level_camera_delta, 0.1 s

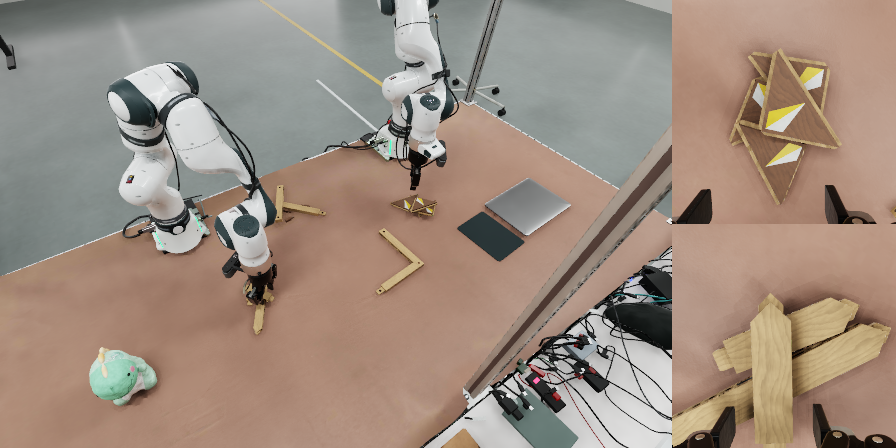R -228 1071 640, 0 100 1, 42 -1 91, 59. L 309 970 1089, 0 100 0, -14 0 -99, 80. Camera 1104, 0 75 67, 100 -1 0

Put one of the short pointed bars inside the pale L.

R500500500500500500496 L500500500500500500501
